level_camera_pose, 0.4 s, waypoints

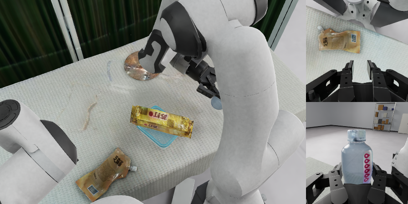R 257 843 605, 78 21 -59, -59 -3 -80, 51. L -250 787 303, 6 100 7, -68 9 -73, 27. Camera 981, 0 83 55, 100 0 0
R564711401578521441441497420051 L438697326506600507432509427027

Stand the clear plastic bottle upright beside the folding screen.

R567717400582500443443500418012 L438697326506600507431509428027
